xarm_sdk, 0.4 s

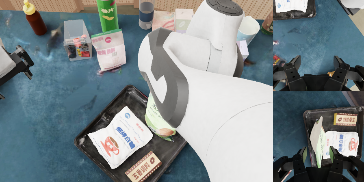R 321 -100 184, -16 16 -97, -71 67 23, 50. L 300 308 282, -1 1 -100, -74 68 1, 70. Camera 41 -11 853, 41 2 -91, 5 -100 0
right.set_servo_cartesian([321.2, -100.0, 184.3, 166.9, 0.0, -133.5])
right.set_gripper_position(499)
left.set_servo_cartesian([299.6, 307.6, 282.1, 179.4, 0.0, -132.5])
left.set_gripper_position(704)

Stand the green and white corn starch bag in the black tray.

right.set_servo_cartesian([334.3, -109.9, 254.6, 167.8, 0.1, -133.1])
right.set_gripper_position(497)
left.set_servo_cartesian([299.6, 307.7, 282.0, 179.4, 0.0, -132.5])
left.set_gripper_position(700)
